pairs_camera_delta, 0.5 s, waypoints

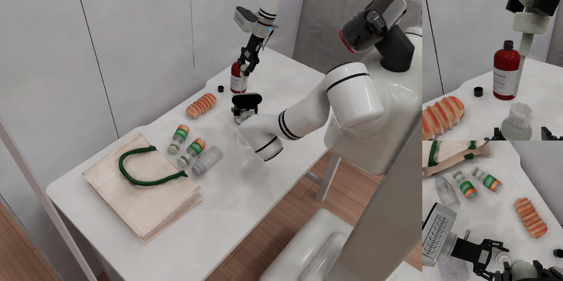R 118 -255 1264, -30 73 61, -39 -68 62, 37. L 127 -126 1376, -1 -36 93, 100 -5 -1, 62. Camera 974, 0 -68 -73

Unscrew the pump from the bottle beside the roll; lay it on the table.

R: position x=+21 y=-19 z=+32 rotation rx=-1.6 ry=-3.2 rz=+17.1 grip=-4 | L: position x=-31 y=+42 z=-65 rotation rx=-11.0 ry=+9.4 rz=-19.4 grip=+1
